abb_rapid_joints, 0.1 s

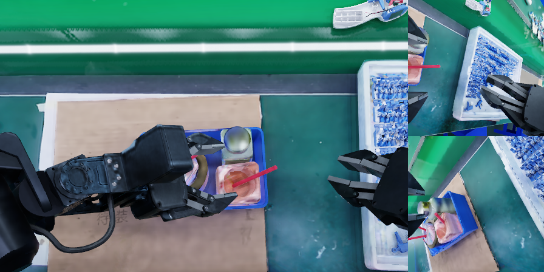R joints -162 -87 179 -154 101 -40 5, 265 -150 206, 31 56 -77, -87 49 0, 24. L joints -11 45 -27 -155 45 71 -18, 266 13 214, 19 -77 -61, -97 -24 0, 59. Camera 157 4 844, 24 5 -97, 1 -100 -4
T_ROB_R: MoveAbsJ [-162.1,-87.2,179.4,-153.9,101.1,-39.8,5.1], vmax, fine, tool0;
T_ROB_R: g_MoveTo 23.8;
T_ROB_L: MoveAbsJ [-10.9,45.4,-26.6,-154.6,44.9,71.3,-17.7], vmax, fine, tool0;
T_ROB_L: g_MoveTo 58.9;

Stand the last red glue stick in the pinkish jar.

T_ROB_R: g_MoveTo 24.1;
T_ROB_L: MoveAbsJ [-0.6,56.1,-12.2,-156.1,48.3,62.7,-23.4], vmax, fine, tool0;
T_ROB_L: g_MoveTo 60.4;
